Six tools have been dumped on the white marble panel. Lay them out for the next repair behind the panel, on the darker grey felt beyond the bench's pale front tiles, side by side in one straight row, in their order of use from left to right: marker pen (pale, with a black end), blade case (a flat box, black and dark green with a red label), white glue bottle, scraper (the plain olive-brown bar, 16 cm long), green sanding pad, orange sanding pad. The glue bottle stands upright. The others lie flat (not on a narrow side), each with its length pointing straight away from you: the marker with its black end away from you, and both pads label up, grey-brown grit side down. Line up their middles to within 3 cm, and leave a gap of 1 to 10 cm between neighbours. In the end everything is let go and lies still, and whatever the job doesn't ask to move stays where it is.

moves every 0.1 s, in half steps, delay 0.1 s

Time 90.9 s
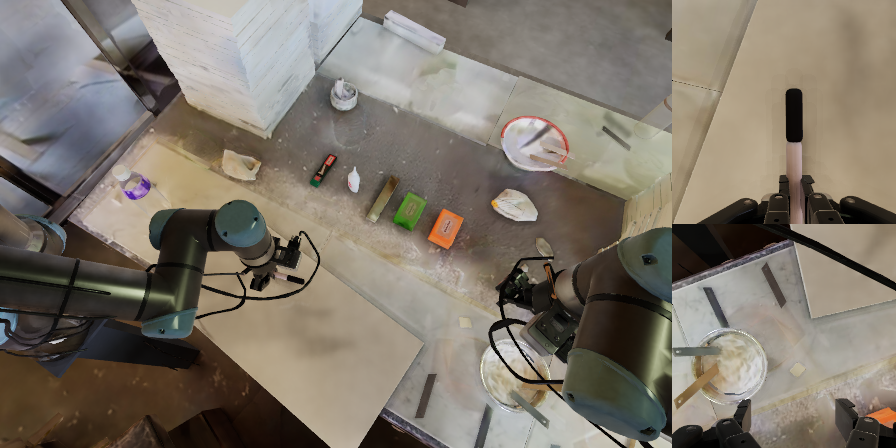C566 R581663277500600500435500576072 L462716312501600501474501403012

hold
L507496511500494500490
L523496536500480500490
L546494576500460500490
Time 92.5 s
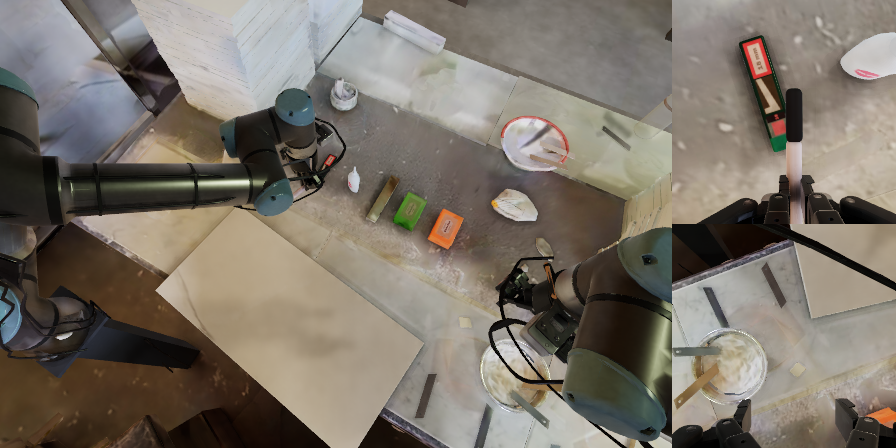C566 R581663277500600500435500576072 L480719380500600500572500431012

L481518621500454500490
L486512573500472500490
L490508539500486500490
L494506520498494500490
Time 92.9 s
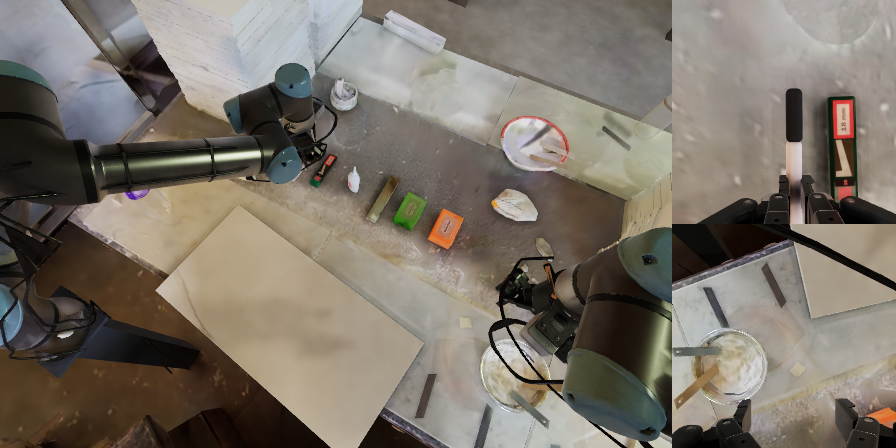C566 R581663277500600500435500576072 L478721397500600500586500450012

L496504511
L497504505
hold
hold
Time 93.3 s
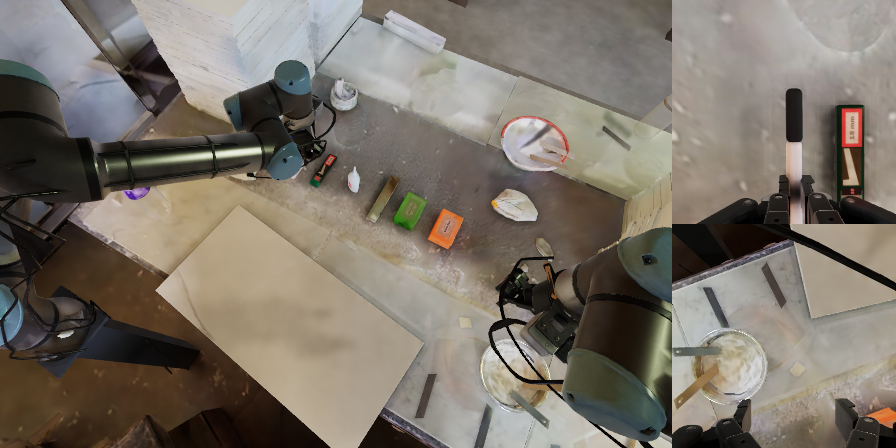C566 R581663277500600500435500576072 L477721398500600500587500451012

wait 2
L498510502
L500518502
L500524502
L502526502
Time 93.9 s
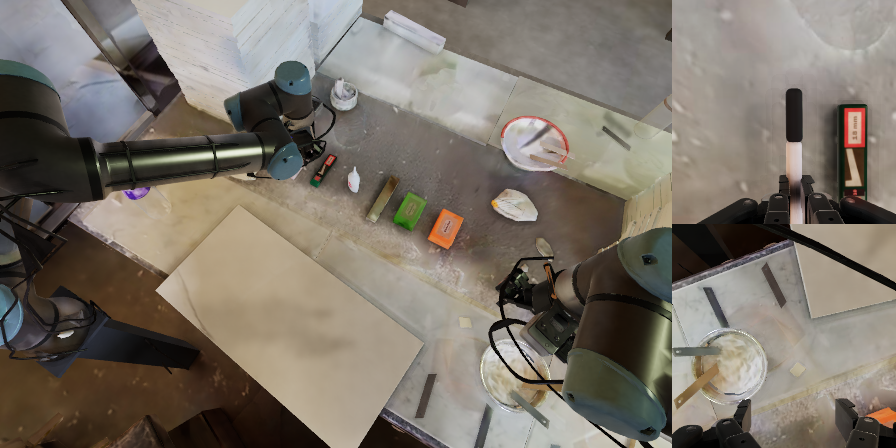C566 R581663277500600500435500576072 L477722398500600499587500451012

L500526500
L500522500
L500520500
L500514500502500500518
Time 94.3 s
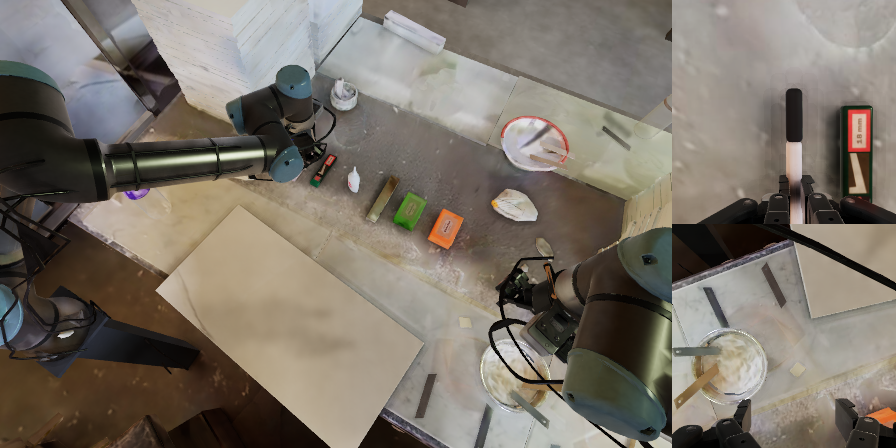C566 R581663277500600500435500576072 L477725399500600500587500451012

L500510500502500500518
L498506498500500500518
L500504498500500502518
L500502498500500502517
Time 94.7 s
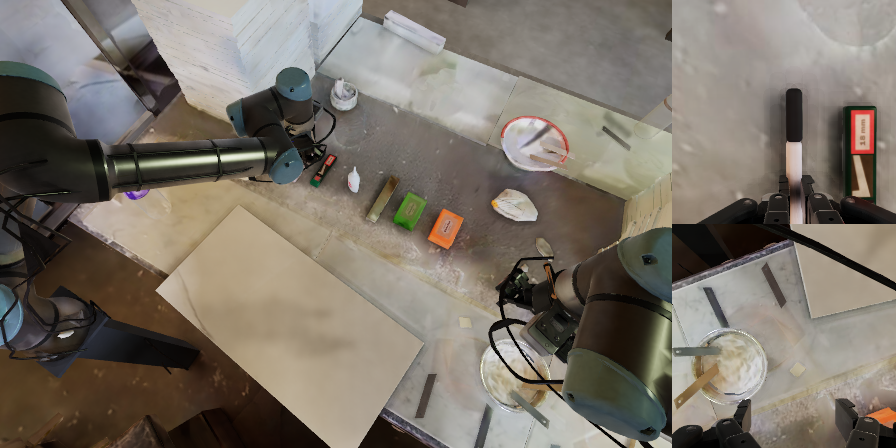C566 R581663277500600500435500576072 L477726399500600500587500451020

hold
hold
hold
hold
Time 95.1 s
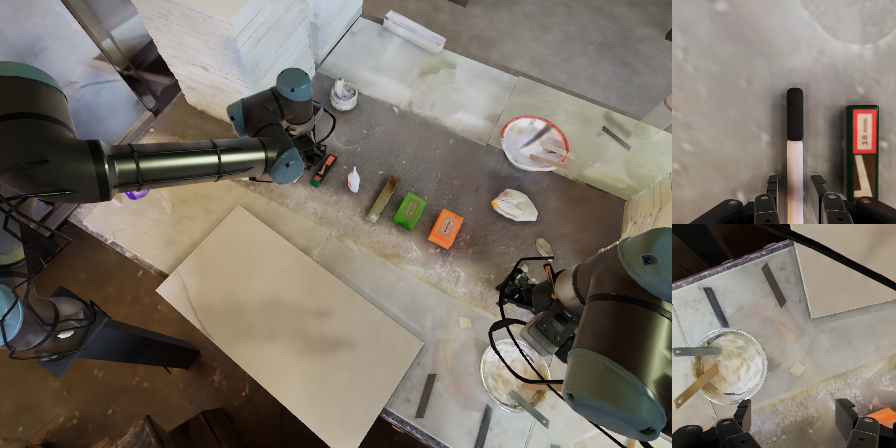C566 R581663277500600500435500576072 L477727399500600500587500451030

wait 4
L500488500
L500476500
L500464500
L500452502
L500458502
L500470502
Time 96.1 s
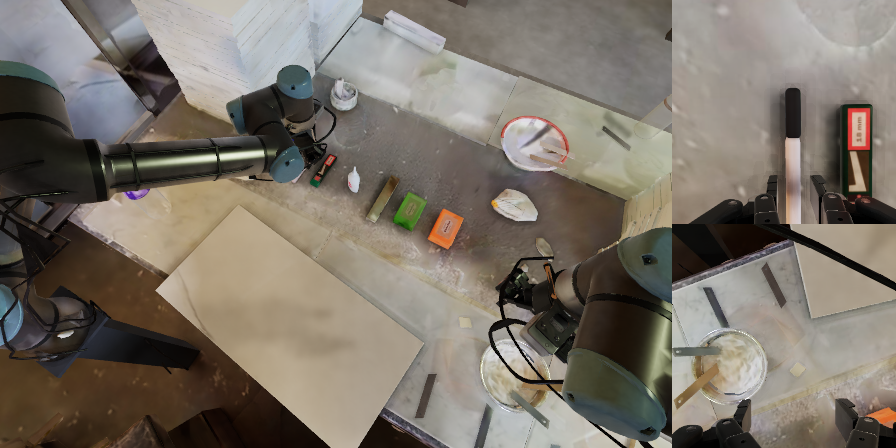C566 R581663277500600500435500576072 L477724398499600500587501451030

L500480502
L500488502
L500490502
L500494500
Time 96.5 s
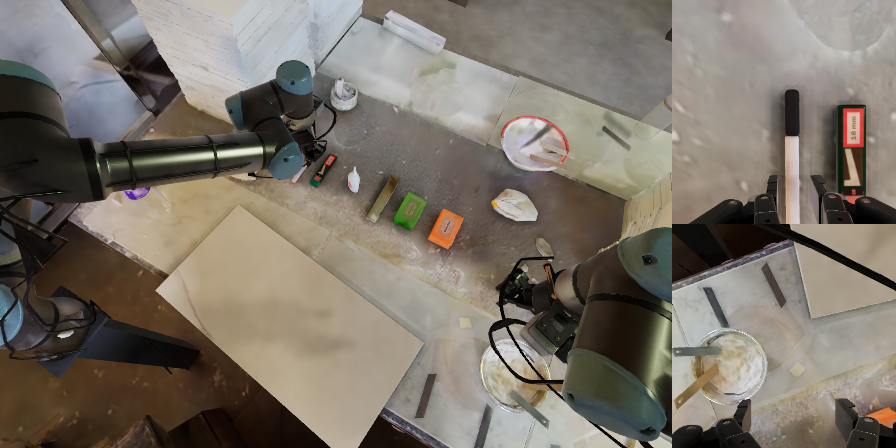C566 R581663277500600500435500576072 L477721398499600500587501451030

L500496500
hold
hold
L490478492
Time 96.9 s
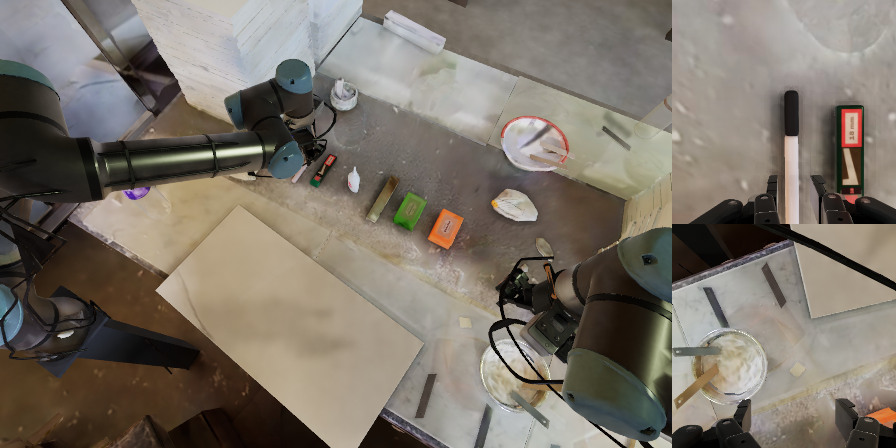C566 R581663277500600500435500576072 L477721399499600500587501451030

L462422468
L424356435
L386304405
L401334416
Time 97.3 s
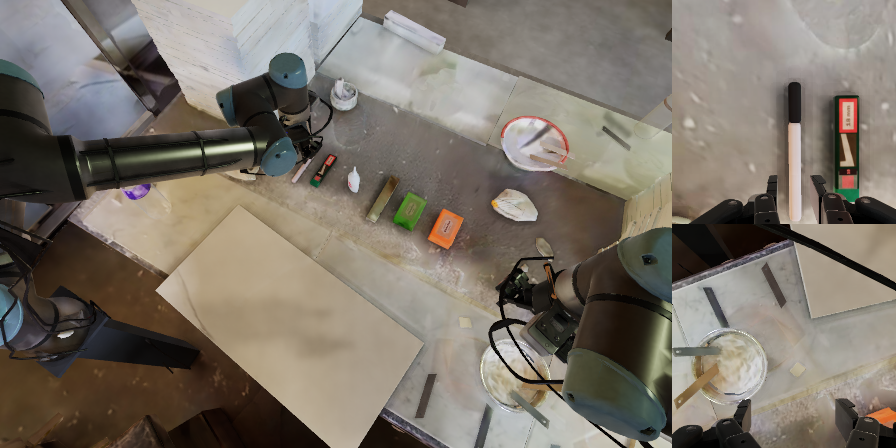C566 R581663277500600500435500576072 L474712395500600500587500451030

L389336410
L403372424
L428410445
L453444464
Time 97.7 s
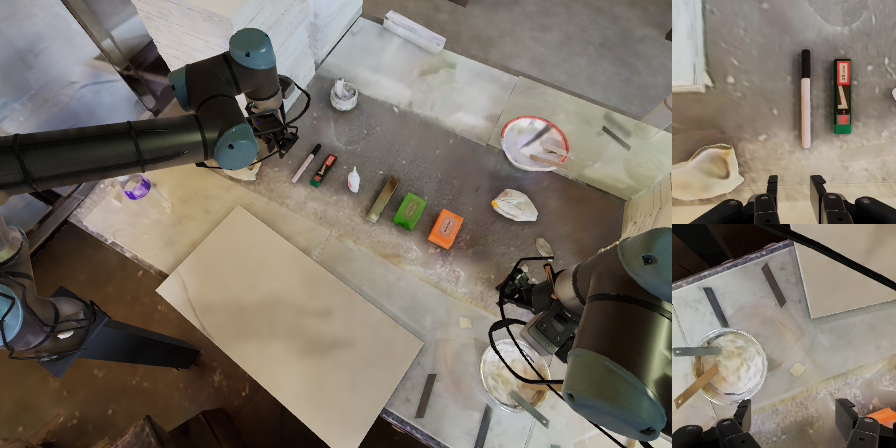C566 R581663277500600500435500576072 L461692385500600500587500451030

L473472480
L487488489
L492496494
L497500497
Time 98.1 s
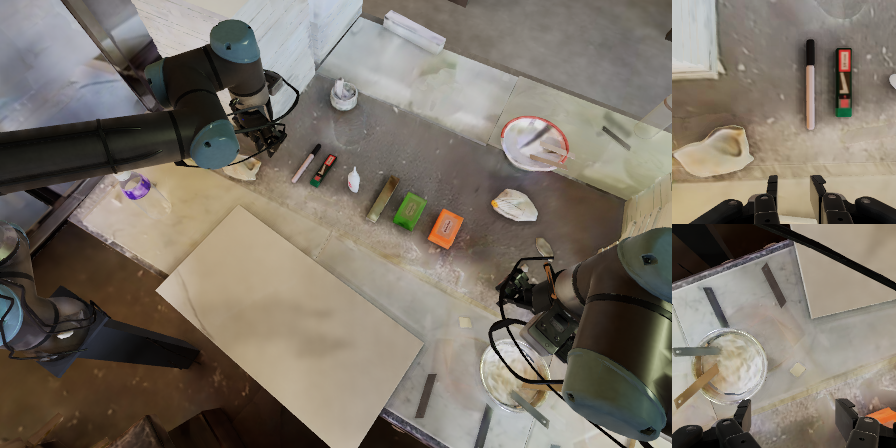C566 R581663277500600500435500576072 L457686382500600500587500451030

hold
hold
hold
hold
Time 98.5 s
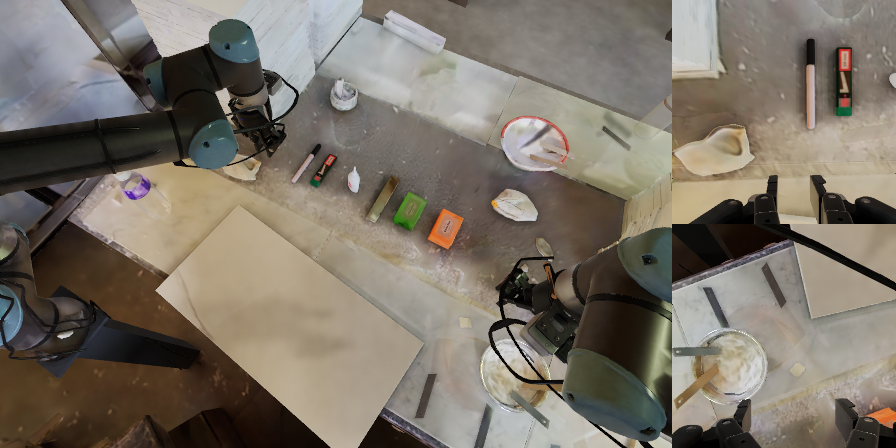C566 R581663277500600500435500576072 L456686382500600500587500451030

hold
hold
hold
hold
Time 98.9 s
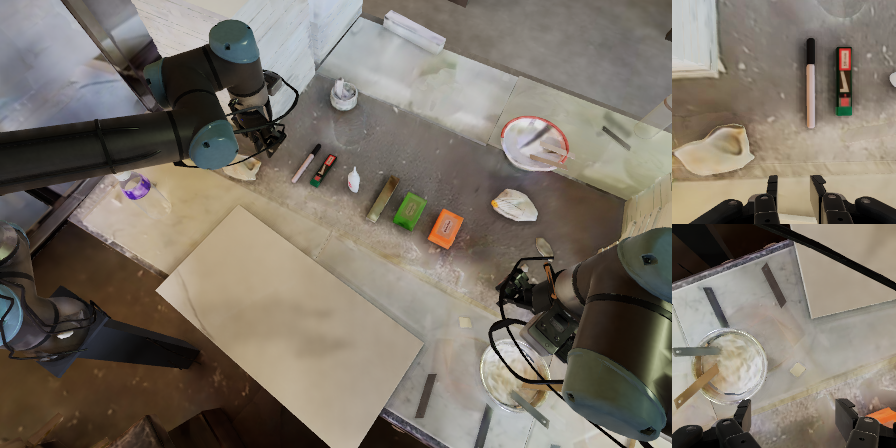C566 R581663277500600500435500576072 L456686382500600500587500451030

hold
hold
hold
hold
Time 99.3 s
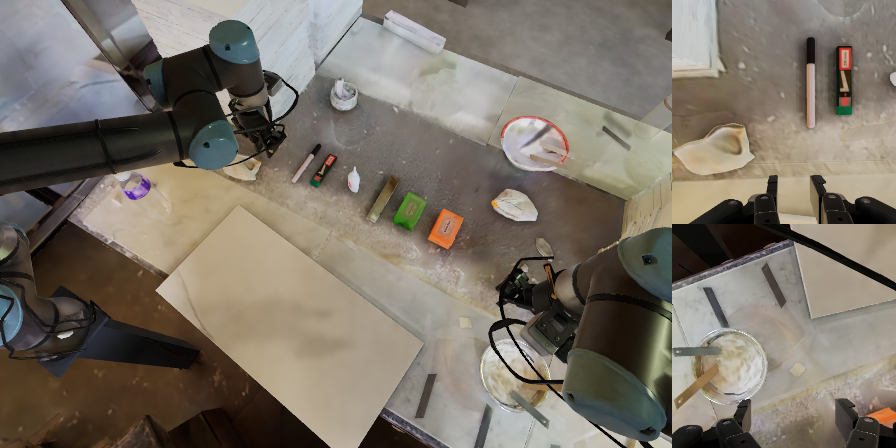C566 R581663277500600500435500576072 L456687382499600500587500451030

done
